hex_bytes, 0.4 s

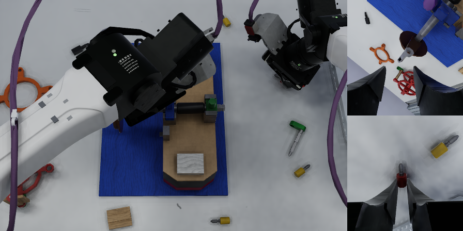R 248 843 417, -24 94 23, 59 -4 80, 14. L -73 668 306, -4 88 47, 47 43 -77, 41. Camera 860, 1 93 37, 100 -1 0

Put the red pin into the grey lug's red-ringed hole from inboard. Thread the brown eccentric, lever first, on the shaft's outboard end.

800800800800800800FFF81876E8177AB7A9522B4C
